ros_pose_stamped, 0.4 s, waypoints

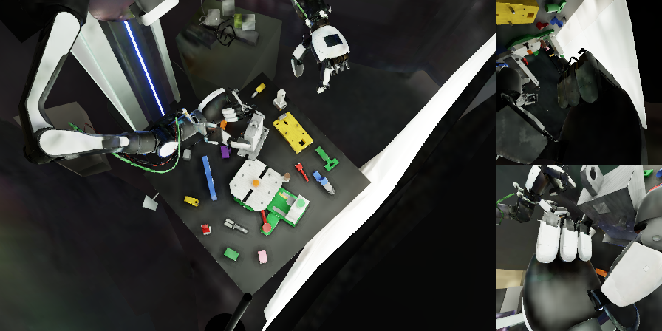R 409 25 154, 82 31 -49, 36 -93 0, 63, tips 35 118 71, 38 30 79, 22 74 5, 36 74 -9, 47 74 -25. L 416 241 146, 9 -88 -46, 98 -1 22, 62, tips 43 -115 77, 41 -27 81, 28 -73 16, 41 -70 3, 56 -67 -11. Camera 691 -271 1244, -19 19 -96, 70 71 0
right_pose: {position: {x: 0.4094, y: 0.0254, z: 0.1541}, orientation: {x: -0.848, y: -0.157, z: -0.498, w: 0.092}}
right_gripper: {position: 0.0630}
right_thumb: {thumb_x: 0.0346, thumb_y: 0.1181, thumb_z: 0.0709}
right_index: {index_x: 0.0384, index_y: 0.0299, index_z: 0.0786}
right_middle: {middle_x: 0.0217, middle_y: 0.0742, middle_z: 0.0048}
right_ring: {ring_x: 0.0362, ring_y: 0.0737, ring_z: -0.0093}
right_little: {little_x: 0.0471, little_y: 0.0740, little_z: -0.0250}
left_pose: {position: {x: 0.4161, y: 0.2412, z: 0.1463}, orientation: {x: 0.647, y: 0.559, z: -0.297, w: 0.425}}
left_gripper: {position: 0.0620}
left_thumb: {thumb_x: 0.0428, thumb_y: -0.1155, thumb_z: 0.0770}
left_index: {index_x: 0.0410, index_y: -0.0272, index_z: 0.0810}
left_middle: {middle_x: 0.0279, middle_y: -0.0727, middle_z: 0.0164}
left_ring: {ring_x: 0.0413, ring_y: -0.0702, ring_z: 0.0027}
left_little: {little_x: 0.0558, little_y: -0.0674, little_z: -0.0114}

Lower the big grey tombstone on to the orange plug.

right_pose: {position: {x: 0.4499, y: -0.0097, z: 0.1756}, orientation: {x: -0.848, y: -0.120, z: -0.511, w: 0.077}}
right_gripper: {position: 0.0189}
right_thumb: {thumb_x: 0.0346, thumb_y: 0.1180, thumb_z: 0.0709}
left_pose: {position: {x: 0.4161, y: 0.2411, z: 0.1462}, orientation: {x: 0.648, y: 0.559, z: -0.297, w: 0.424}}
left_gripper: {position: 0.0591}
left_thumb: {thumb_x: 0.0428, thumb_y: -0.1156, thumb_z: 0.0770}
